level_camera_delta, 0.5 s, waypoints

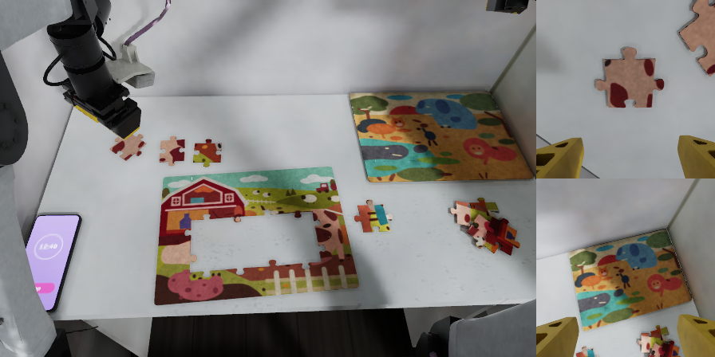R 311 238 405, 15 77 61, 98 -4 -20, 63. L -262 497 446, -2 100 -1, 82 1 -57, 61. Camera 571, 2 83 56, 100 -2 0

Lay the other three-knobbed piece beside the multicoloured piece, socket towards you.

R500500500500500500499 L500518499500503497501
